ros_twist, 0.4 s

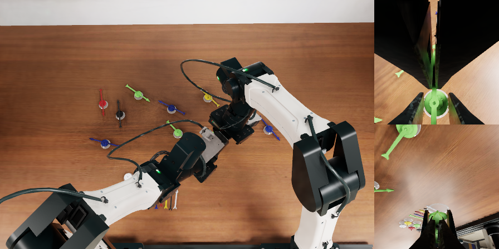R 285 -52 103, -28 28 -92, -76 -65 3, 3. L 266 -33 84, 49 -57 -66, -76 -65 0, 24. Camera 9 28 897, 38 1 -92, 0 -100 -1

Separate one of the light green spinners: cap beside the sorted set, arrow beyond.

right_twist: {linear: {x: 0.000, y: 0.000, z: -0.001}, angular: {x: 0.00, y: 0.00, z: 0.00}}
right_gripper: {position: 0.000}
left_twist: {linear: {x: 0.000, y: 0.000, z: 0.000}, angular: {x: 0.00, y: 0.00, z: 0.00}}
left_gripper: {position: 0.000}
